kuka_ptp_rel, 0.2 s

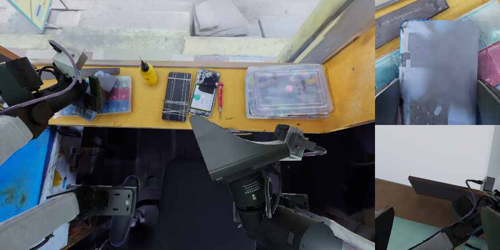R joints 71 39 12 48 47 71, 179 -30 292, 89 38 25, 25 4 -97, 86. L joints 17 81 35 -2 29 28, 327 282 49, 70 -28 -65, -37 -93 0, 74. Camera 115 -21 570, 21 3 -98, 4 -100 -3

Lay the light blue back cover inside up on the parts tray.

R: GRIP(87.0)
L: PTP_REL {A1 -0.05, A2 0.46, A3 -0.42, A4 0.99, A5 0.04, A6 -0.04}
L: GRIP(69.7)
